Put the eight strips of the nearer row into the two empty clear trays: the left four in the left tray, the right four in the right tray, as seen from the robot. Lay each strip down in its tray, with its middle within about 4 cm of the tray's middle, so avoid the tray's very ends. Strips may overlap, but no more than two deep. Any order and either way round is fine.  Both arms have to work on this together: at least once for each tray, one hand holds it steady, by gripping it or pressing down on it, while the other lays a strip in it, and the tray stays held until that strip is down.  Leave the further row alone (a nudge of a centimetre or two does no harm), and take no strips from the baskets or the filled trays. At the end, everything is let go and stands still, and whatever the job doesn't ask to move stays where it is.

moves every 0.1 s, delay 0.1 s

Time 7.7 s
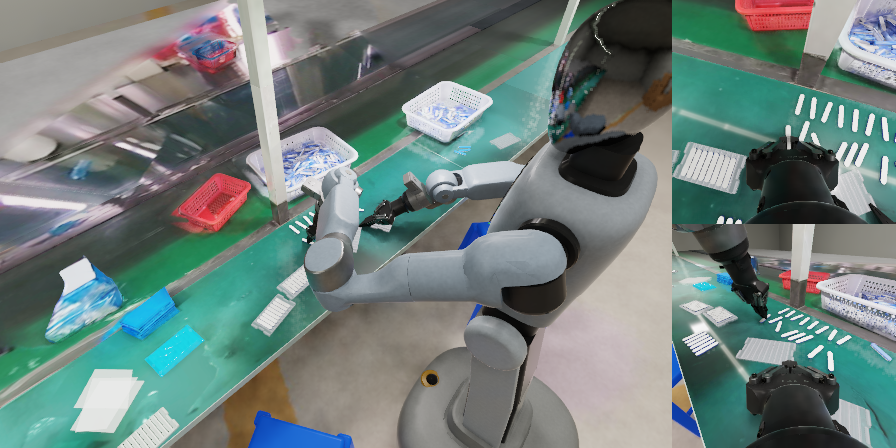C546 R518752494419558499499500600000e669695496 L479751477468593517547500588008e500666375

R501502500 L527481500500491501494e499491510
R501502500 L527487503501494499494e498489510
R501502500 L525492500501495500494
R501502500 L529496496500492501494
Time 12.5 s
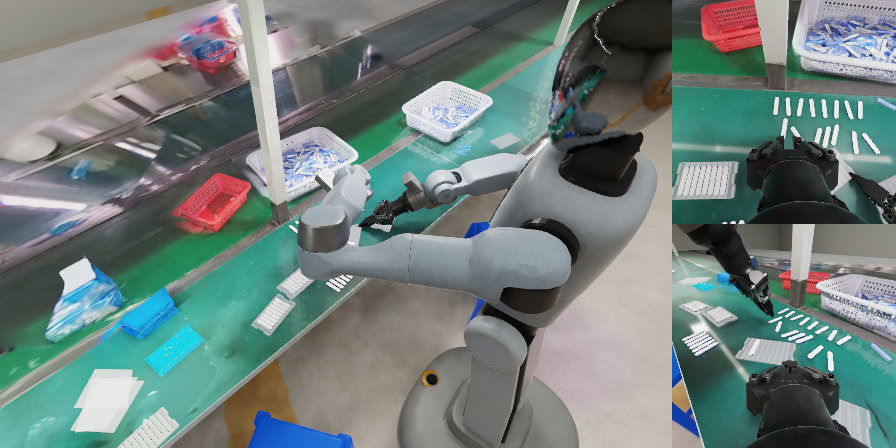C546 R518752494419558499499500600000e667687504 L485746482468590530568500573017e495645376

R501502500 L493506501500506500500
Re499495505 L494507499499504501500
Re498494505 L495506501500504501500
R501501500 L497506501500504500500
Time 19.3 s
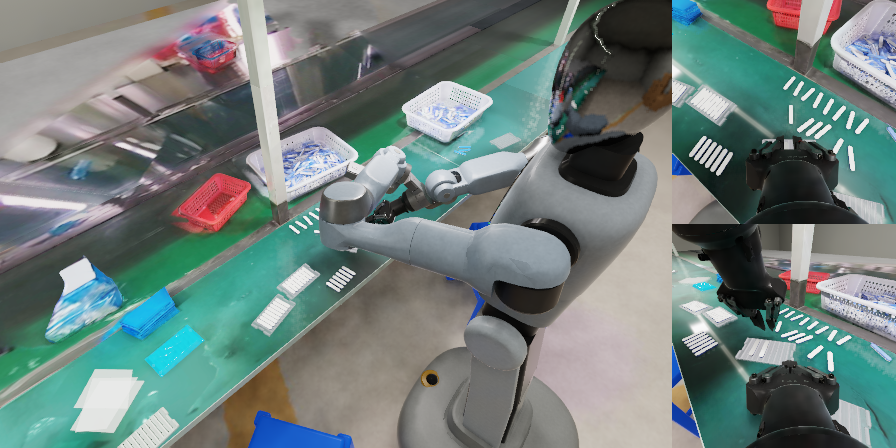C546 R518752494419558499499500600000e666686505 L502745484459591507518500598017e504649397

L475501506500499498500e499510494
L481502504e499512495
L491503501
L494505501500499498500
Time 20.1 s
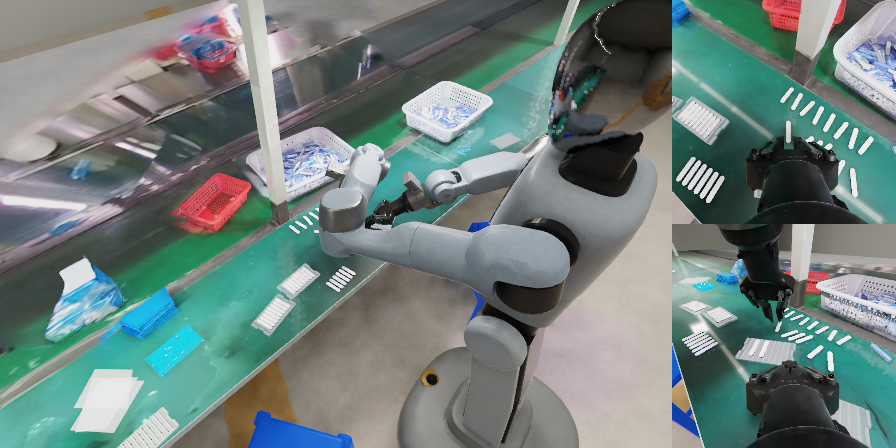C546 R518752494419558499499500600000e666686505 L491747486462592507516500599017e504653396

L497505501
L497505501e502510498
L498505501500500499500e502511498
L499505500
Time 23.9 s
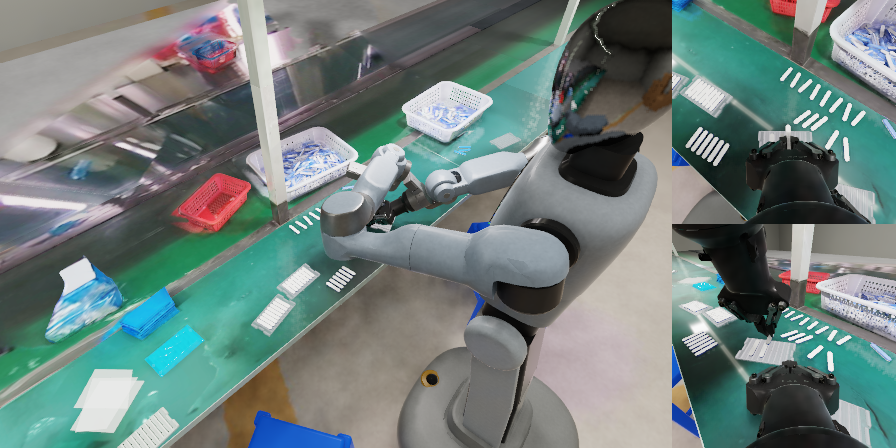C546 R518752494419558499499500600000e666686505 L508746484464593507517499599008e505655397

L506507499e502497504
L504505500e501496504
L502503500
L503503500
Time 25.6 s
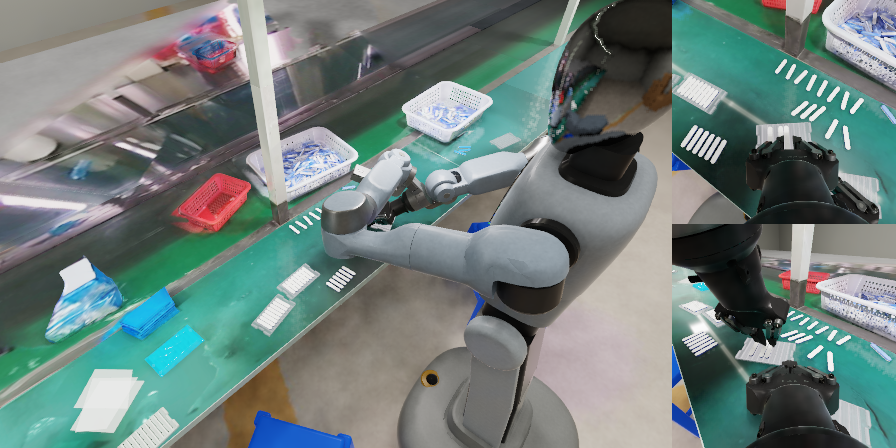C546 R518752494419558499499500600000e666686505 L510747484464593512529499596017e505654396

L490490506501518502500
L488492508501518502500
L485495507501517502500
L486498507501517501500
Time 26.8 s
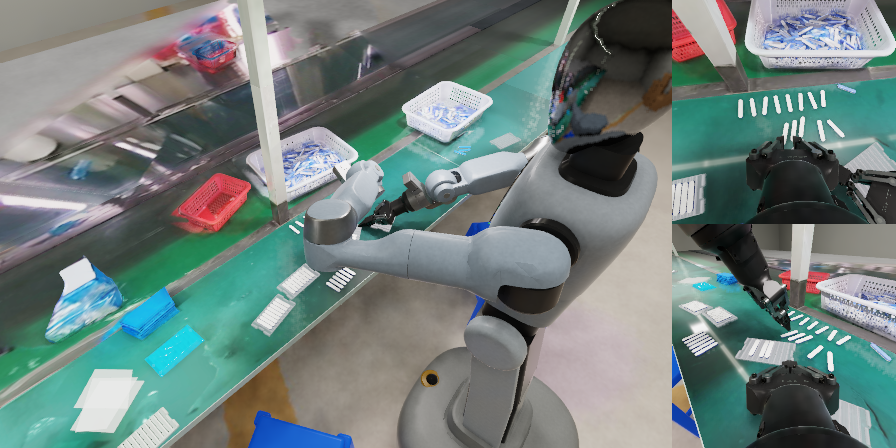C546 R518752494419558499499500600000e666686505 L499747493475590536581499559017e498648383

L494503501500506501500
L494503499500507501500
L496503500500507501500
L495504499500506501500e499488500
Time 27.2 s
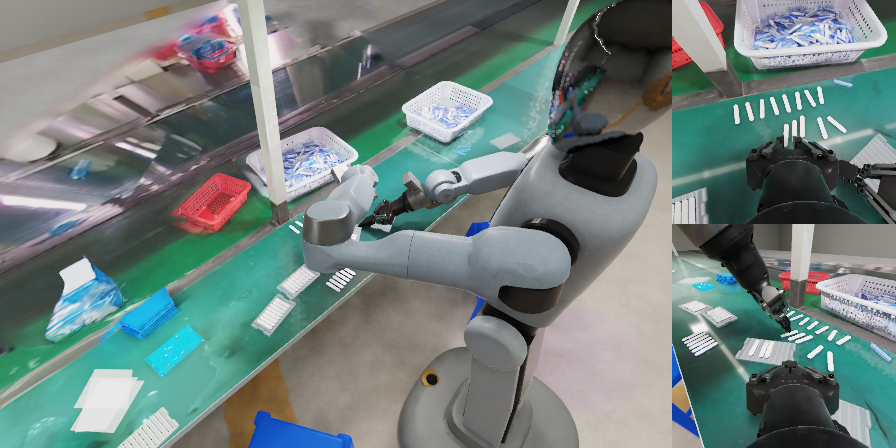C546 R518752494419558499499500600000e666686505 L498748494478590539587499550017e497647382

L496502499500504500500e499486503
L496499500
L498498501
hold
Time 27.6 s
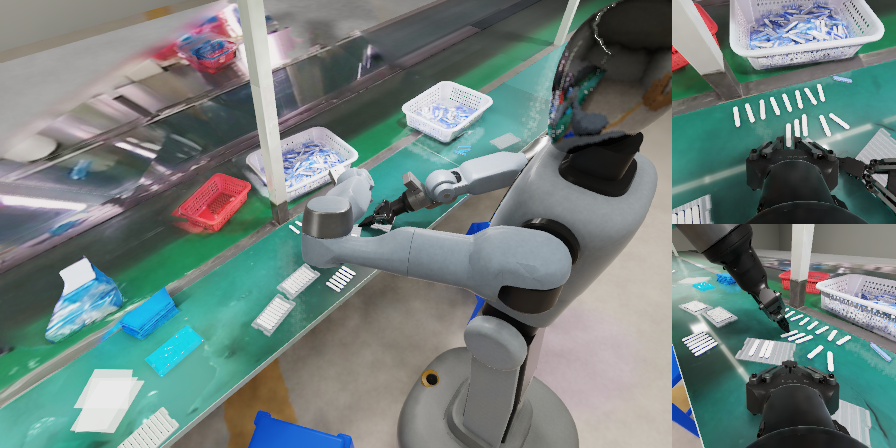C546 R518752494419558499499500600000e666686505 L497750494480590540589500546017e497644382

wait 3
L499501502
L498504504
L498506504
L499506501
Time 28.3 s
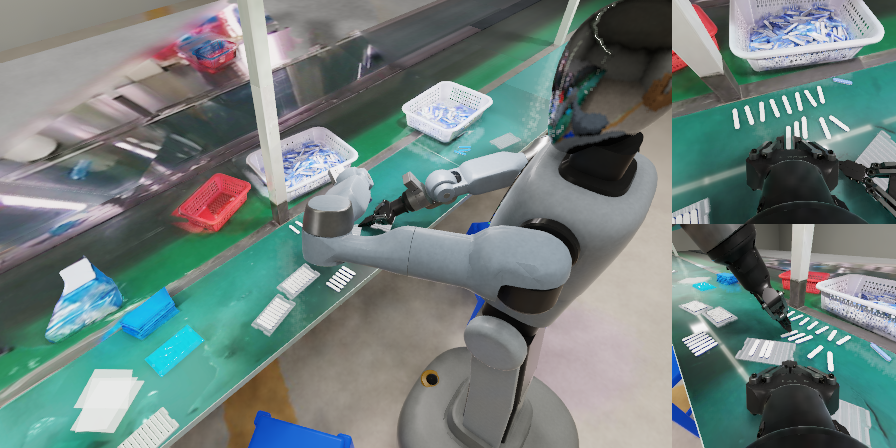C546 R518752494419558499499500600000e666686505 L496750495480589540589499546017e497644383

L500506499e501495505
L501506500e501494506
L499505500
L499504500
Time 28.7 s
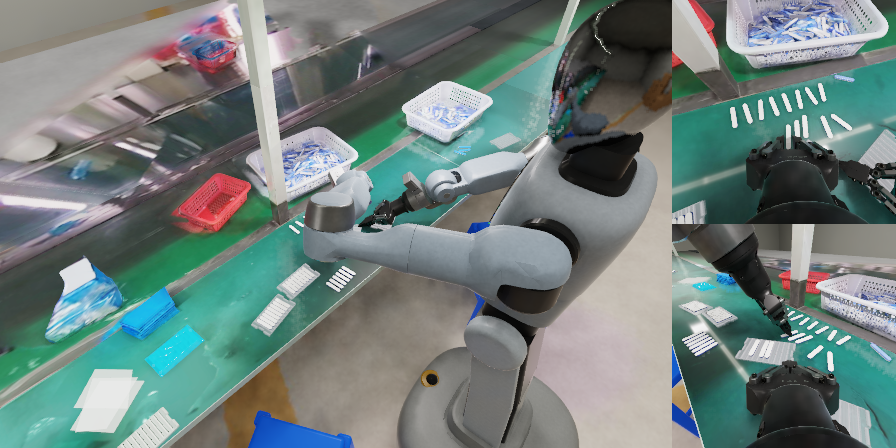C546 R518752494419558499499500600000e666686505 L496752495480590540589499546017e498643385

L500502500
L501502500
hold
hold
L501501499
L501501499
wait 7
R506492503 L500500500500500501483
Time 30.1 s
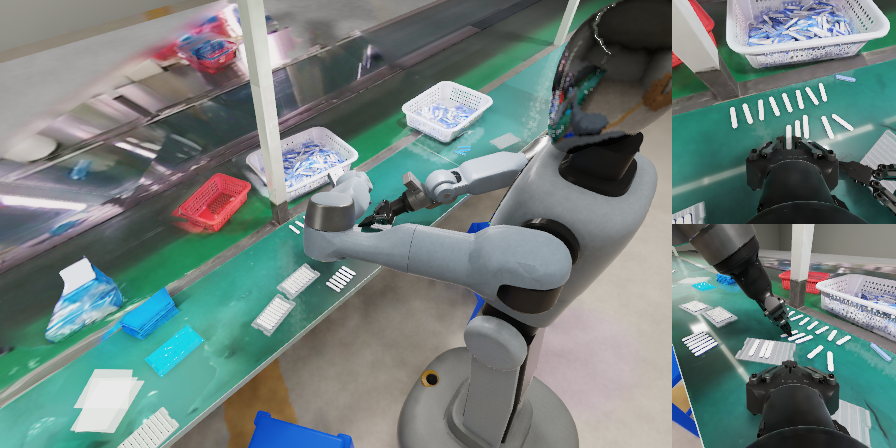C546 R518752494419558499499500600000e667685505 L496753495480589540589500546017e498643385

R512483506 L500500500500500501483
R512479511500501497500 L501498500500498500491
R506477511499503495500 L501495500500497500494
R503478519498505492500 L503489502501490500494
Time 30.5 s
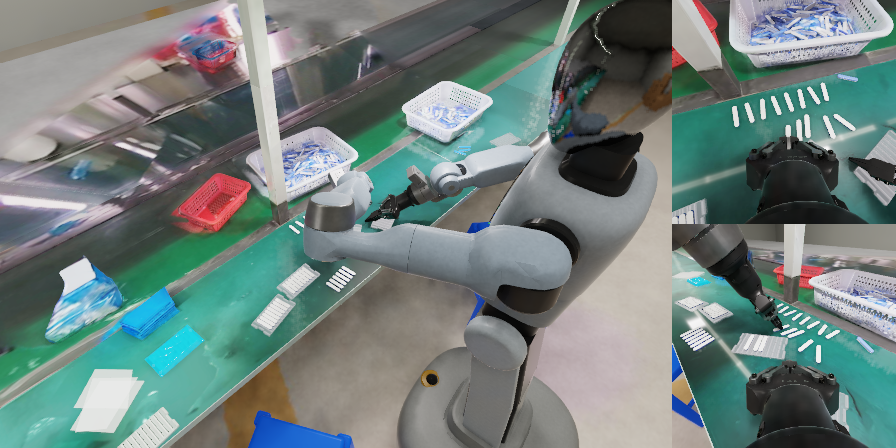C546 R525749500424565502503500600000e669681508 L496753494478590539588501548008e498644386

R504480525498506490500 L504484502501484500494
R502481531499507490500e486484515 L512484502501483499494
R501484532499507490500e480468525 L515487499501482499494
R498488521500503495500 L512492500500490500494
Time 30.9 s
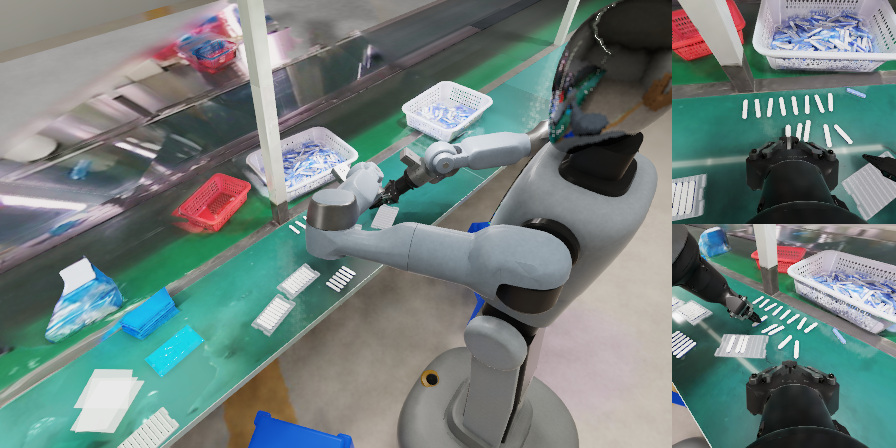C546 R528745512438578507514502599000e665674513 L497747493468589532572500570008e499645388

R496489521500503495500 L515495500500490500494
R497493522498506490500 L515495496500483500494e506516509
R494488520501504494500e476459520 L516496499501490499494e505515506
R492489516501502497500 L516500499501490498494
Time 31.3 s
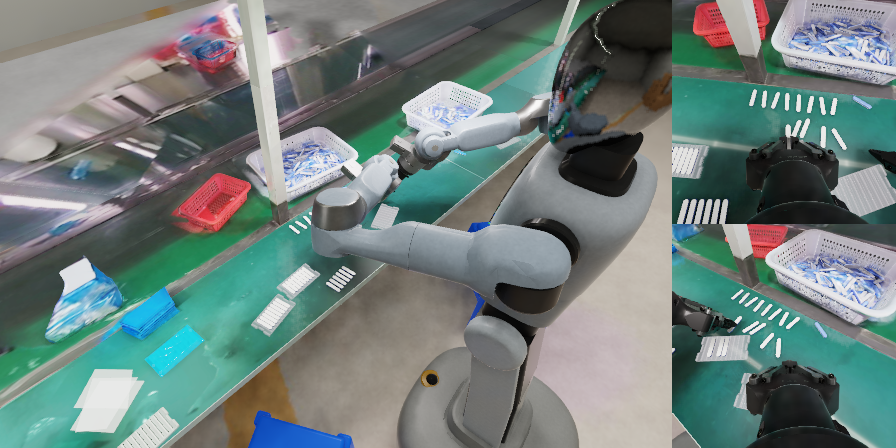C546 R528743522447584511521500598000e656661521 L503745492464589527560500580008e502648393

R493496511499503495500 L514499495500483500494
R491494509500502497500e480475509 L521502498500482500494
R492493501e488480506 L518504498500485499494
R495495496 L509504497500489499494
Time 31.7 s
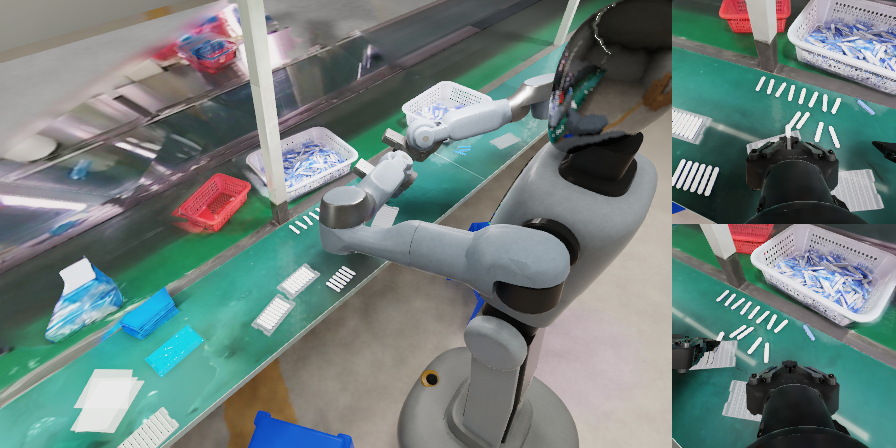C546 R528743526453587513525499597000e650652524 L509746490458589517539500592008e505652398

R494495494 L505505499501490500494
R494496494 L505506500500489500494
R494496493e493483503 L506506501500491500494e509501513
R494496493e492479504 L503504501500492500494e507498511
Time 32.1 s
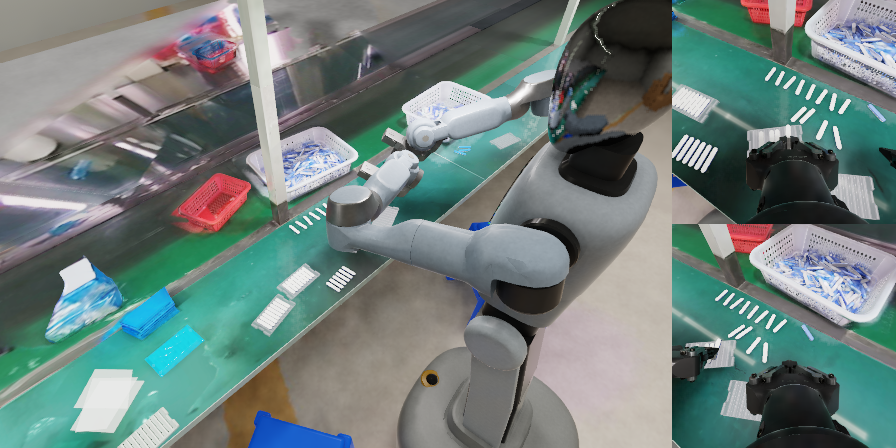C546 R528744526453587512525499597000e650650524 L511748489457589512527500596008e508655402

R494494495 L500503500500495500494
R494495494 L499502501500496500494
R494496493 L499504501500496500494
R494496493e493485502 L501506501500496500494
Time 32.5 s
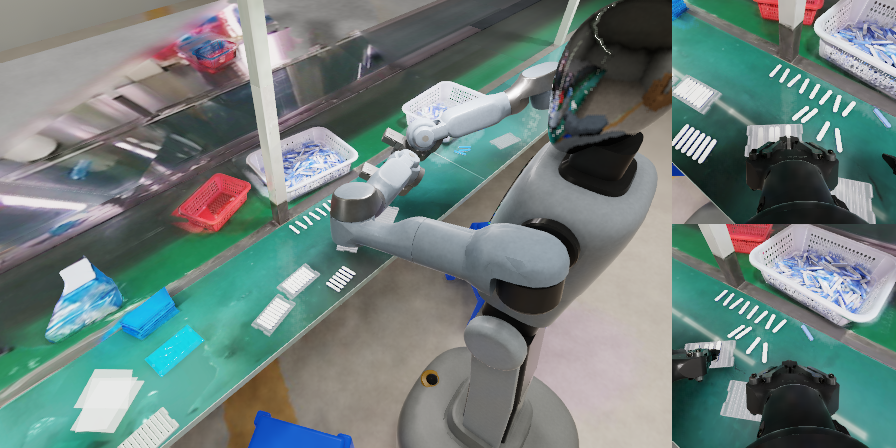C546 R528743526453587513525499597000e647644525 L512750489456589509519500598008e510655404

R494496493e491481502 L501504500
R494494495
R494495494
R494496493
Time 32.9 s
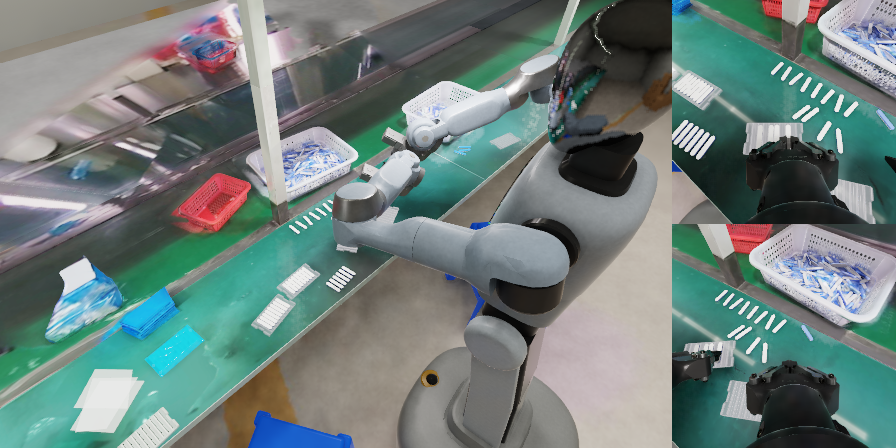C546 R528743526453587513525499597000e646641526 L512751489456589508517500598008e511656405

R494496492
R494496493
R496497494
R496497495
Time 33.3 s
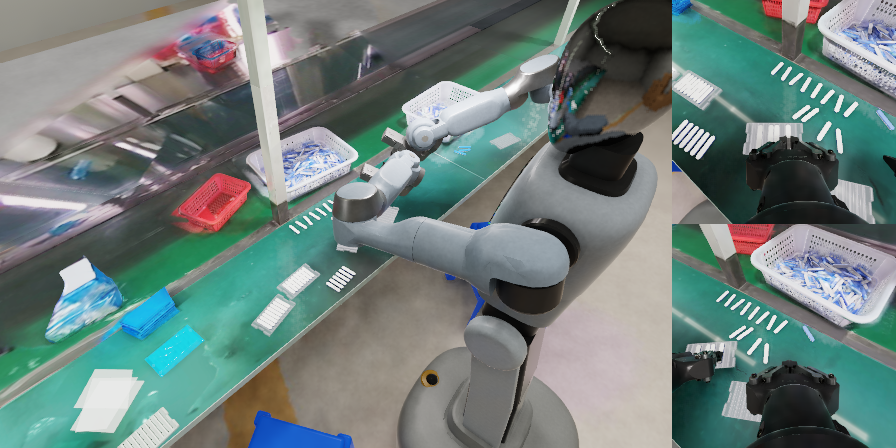C546 R527743526453587512524499597000e646641526 L512751489456589508517500599008e511656405

R496497495
R497497496
R496497496
R496497495
R497497496
R497497496
R496497496
R496497496
R497497496
R495497494500499501522 L500499500500500500514
R494497492500499501522 L500498500500500500511
R493498490499499502518 L500495501501501500508
R492498490499499502505e491490501 L501493501501502501500
R492499489e489488501 L505491501503509504500
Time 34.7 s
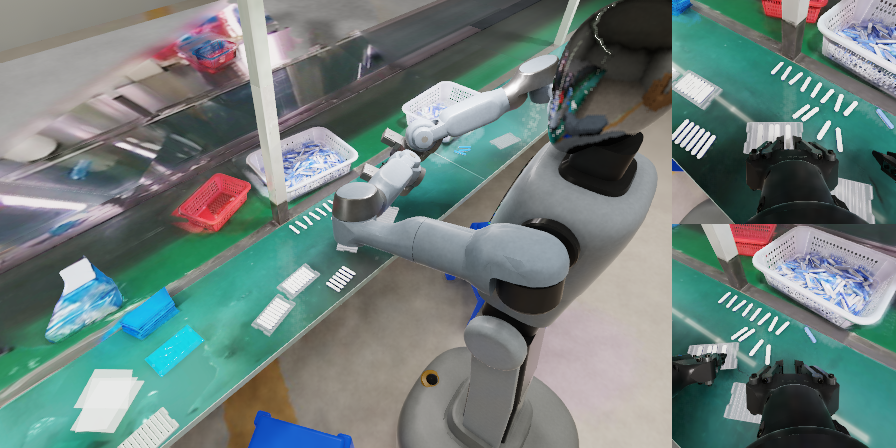C546 R526743524452587512525500597022e644640526 L513750489456589508518500598017e510655404

R491497489 L510490501505516506500
R492499489 L518494498505519506500
R492500489500499502500 L522495499505520506500e492487492
R493500488e491493500 L524497499504520506500e493488494
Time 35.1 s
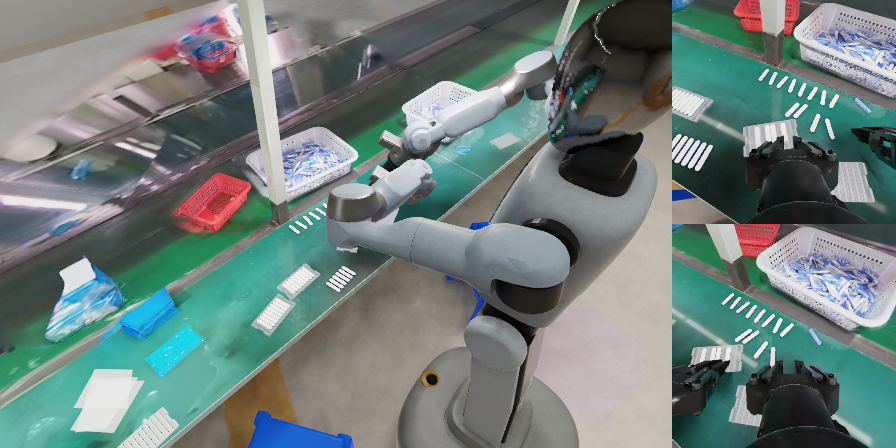C546 R524743522451586513524500597022e641637526 L518748490452584526542496591017e507652401

R494501488e489491500 L521496499504519506500
R492499489 L522498498505519506500
R492500490 L521498498505519506500
R492500490500499502500 L522500497504519506500
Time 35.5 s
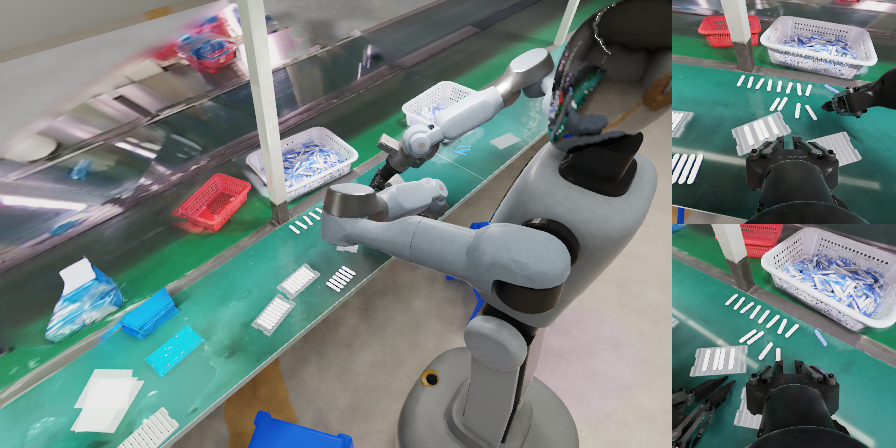C546 R522744519451586512524500597022e638636526 L525746490453577543563495578017e505649399

R493501490 L521499498504519506500e494506487
R494502489 L522500497504518506500e493511484
R493502488e490496499 L522503496504516504500
R494501490e491494499 L516503497502511502500
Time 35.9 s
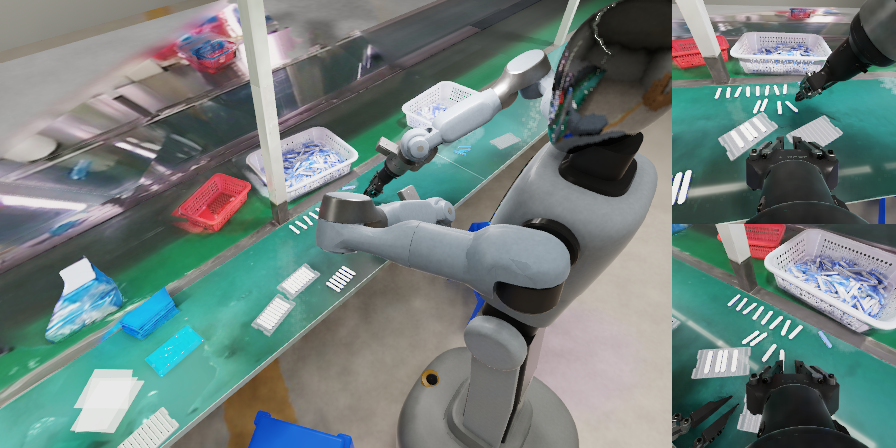C546 R520746516450586513524500597022e636637526 L535746491461569562583497556017e503650395

R495500493 L509502497502509503500
R495500495 L510499500503510504500e496509488
R496501494500500502500 L509501497502509503500e495512485
R497501494 L508502497501506501500
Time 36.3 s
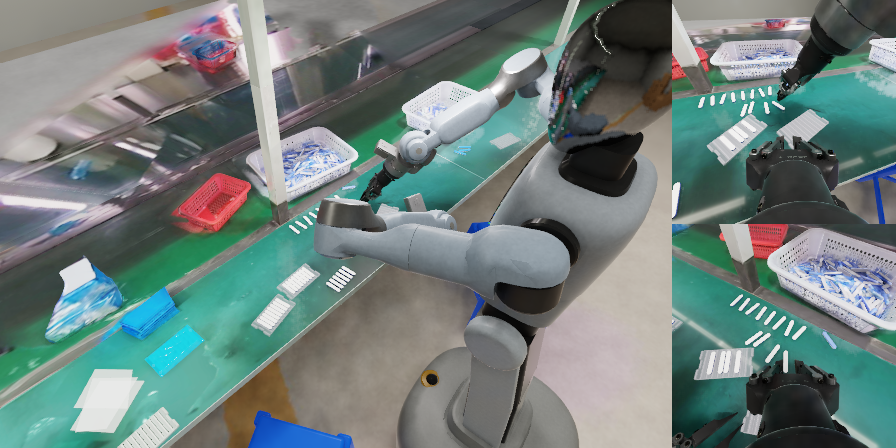C546 R519746516449585513524499597022e634636525 L538746491466565568589500545017e502652393

R498502493 L507501499500503500500
R498501495 L506501499
R497501495e495496500 L507501500e501513495
R497501495e495495500 L508501500e501516494
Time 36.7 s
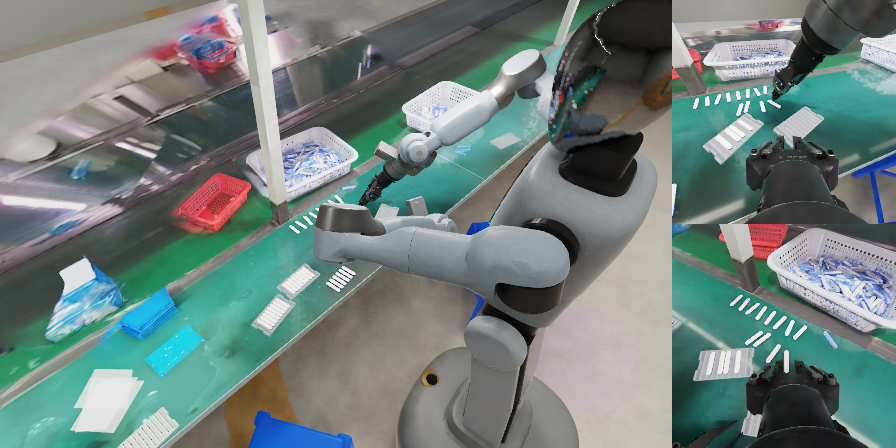C546 R520747515449585513524500597022e633636525 L541747490468565569591500542017e502654391

R497499495 L506502499
R497499496 L503500500
R497499496 L502498501
R497498496 L502498501e500505497
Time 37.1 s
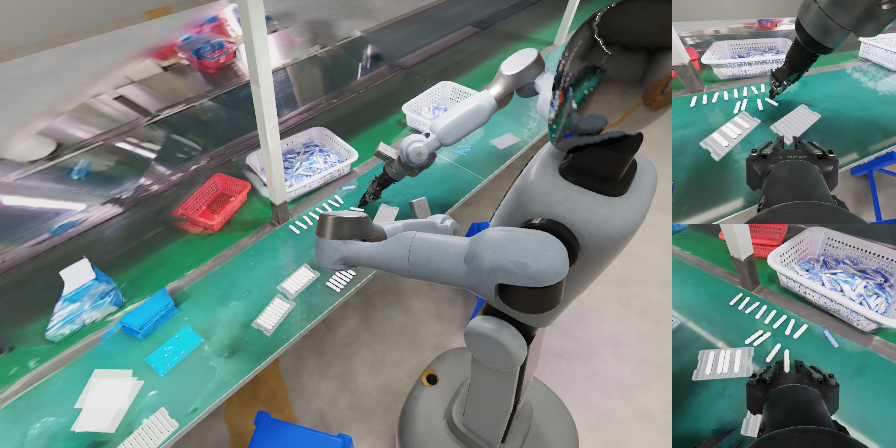C546 R519748515449585513524499597022e632636525 L542747490468565569591500542017e502657390

R498498495 L502498501e500505497
R498499495
R497498495
R497498495
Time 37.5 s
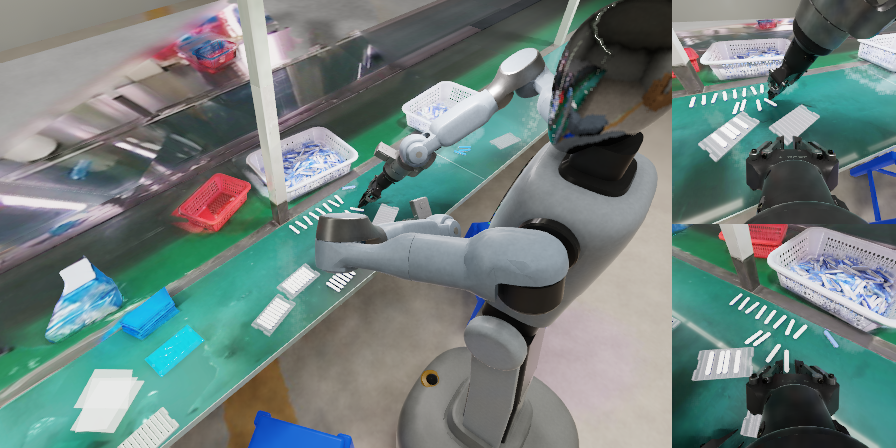C546 R519748515449585513524499597022e632636525 L543747490468565569591500542017e503658389

R498498495
R498498495
R498498495
R498498495
R498498496
R498499497
R498499498
R498499499
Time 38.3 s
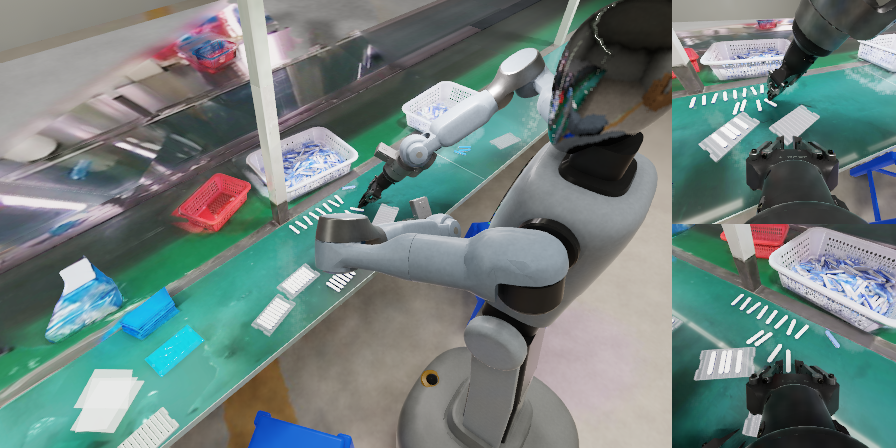C546 R519748514449585513524500597022e632636525 L543747490468565569591500542017e502659389

R498499498
R498499498
R499499498
R499499499
R499499499
R499499499
R499499499
R499499499
R497504499 L499505501500500500483
R496507500 L498508502501500500483
R497509500 L498509502500500501491
R498508501 L499508502e502513495
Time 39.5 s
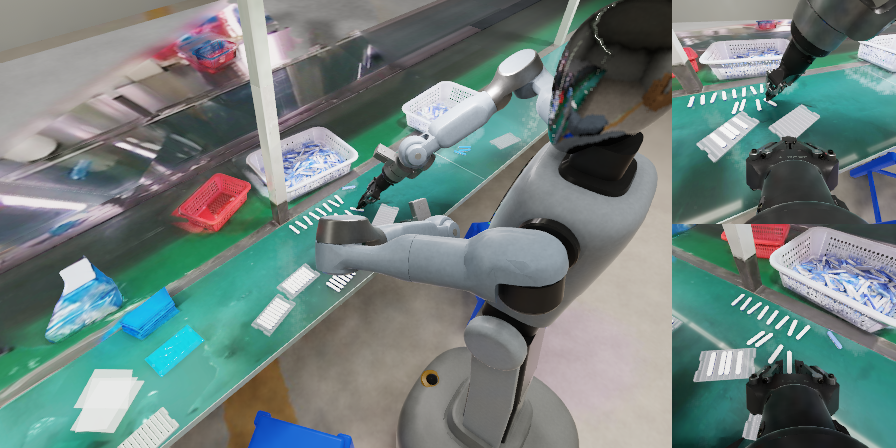C546 R518749514448585513524500597022e631636525 L542749491468564569591500542000e503660388

R498507500 L500506502e502514493
R499506500 L498507500
R500507499 L498506501
R501507500 L499506501
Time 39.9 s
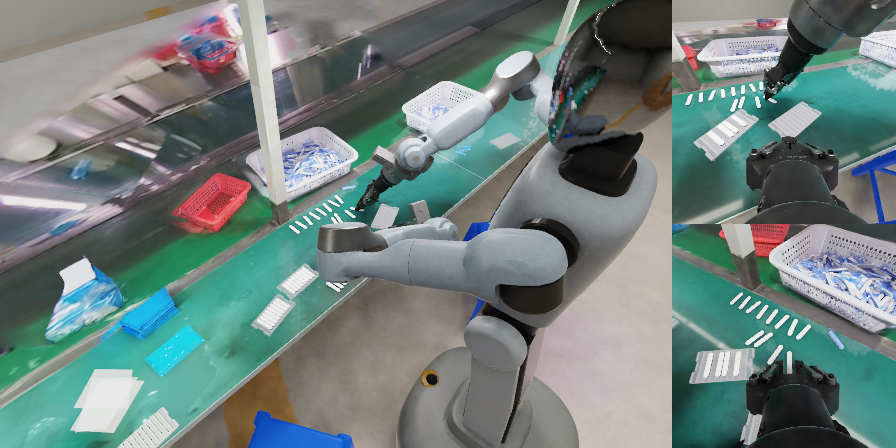C546 R517751514448585513524500597022e629638525 L542751491468565569591500542000e504664387

R501507499 L500505500
R500504500 L501503500e501508495
R500502499 Le501507495
hold
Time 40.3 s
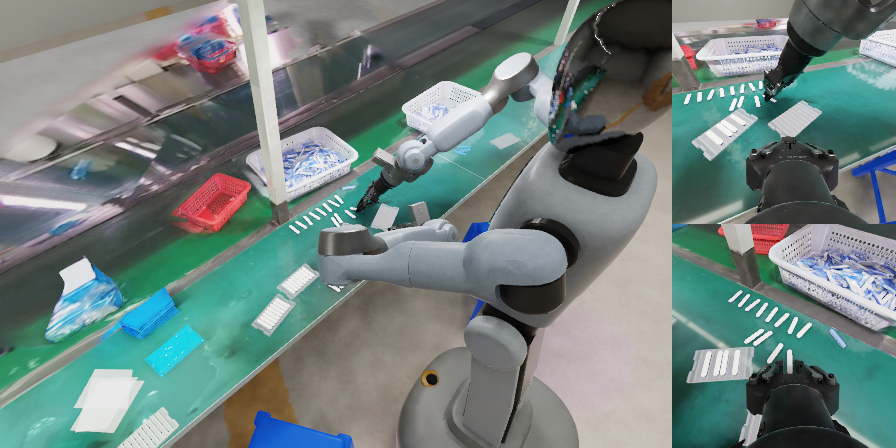C546 R517753514448585513524500597022e629638525 L543752491468564570591500542000e504665387

hold
hold
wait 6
R501501500500500500479 L499502500
R501502500500500500479 L499502500
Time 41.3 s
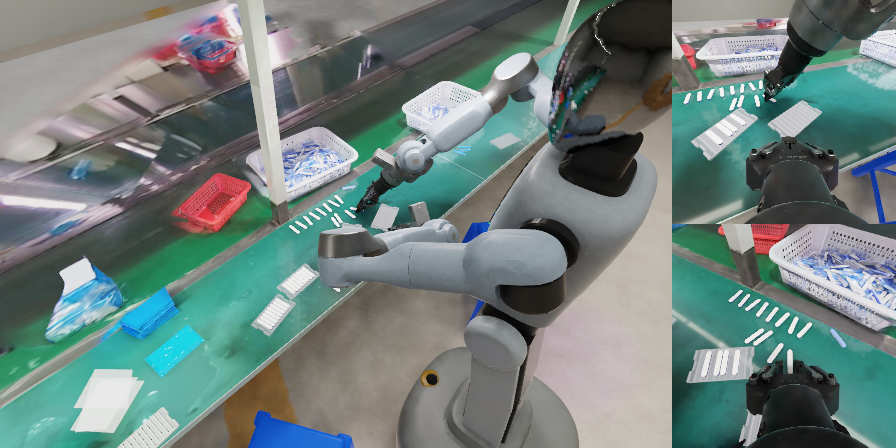C546 R517753514448585513524500597017e629638525 L543752491468564569591500542000e504666386

R500501500500500500488 L499502500
R500500500500500500494 L499502500
R503491500500500500494 L499502500e501508494
R505483500500501500494 L500502499e501509493
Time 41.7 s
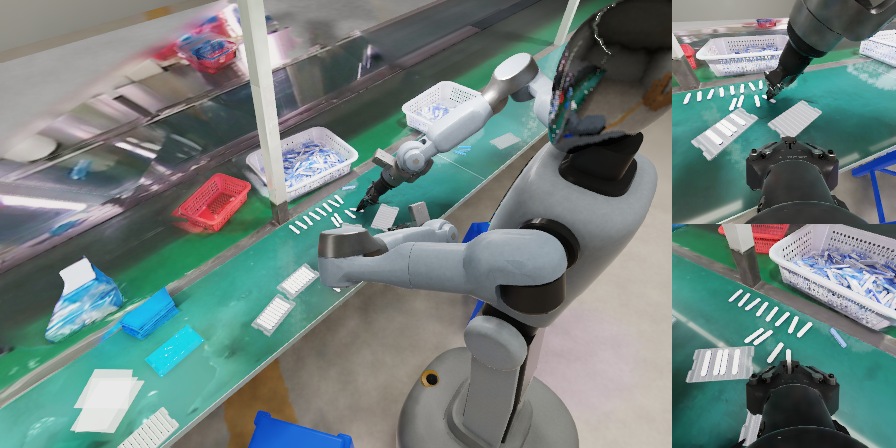C546 R518753514448585513524500597008e630638525 L542752492468564570591500542000e504666386

R517480499499503501494 L500502498
R528483495499504501494 L500502498
R532487494499505500494 L500502498
R530494491499504500494 L500502498
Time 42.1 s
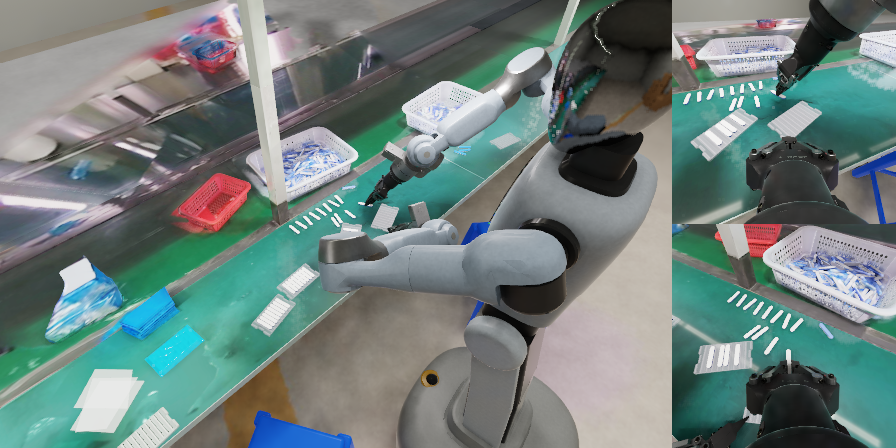C546 R526747515449585515529500596008e638635526 L542752492468564570591500542000e504668384

R528498493500504501494e528506500 L500502498
R526502494500503500494e525507499 L500502498e500506493
R520502493499502500494 L500502498e501507493
R515500496 L500502498
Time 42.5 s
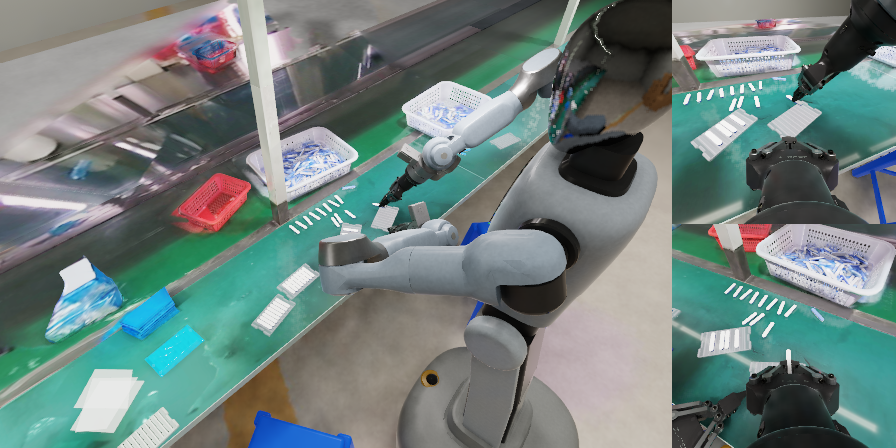C546 R538746513450585518534500594008e648636526 L542752492468564570591500542000e504669384

R509500498 L500502498
R506503498500501500494 L500502498
R504505498 L500502498
R505507498500501500494 L500502498
